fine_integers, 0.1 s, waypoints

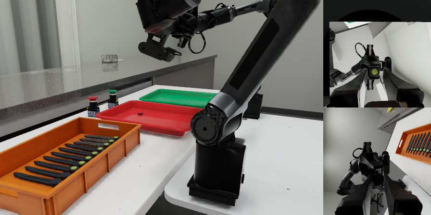R 190 0 319, 9 99 -13, 35 -16 -93, 20. L 188 36 316, 17 -97 -15, 93 11 34, 31. Camera -89 745 293, 39 -88 -27, -91 -41 0
18964,48,31889,-16989,-2332,-3443,1972,18824,3600,31565,13692,11485,-7658,3113

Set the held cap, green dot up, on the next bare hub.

18943,-10,31949,-17034,-2421,-3436,1400,18854,3439,31542,13745,11515,-7802,3206
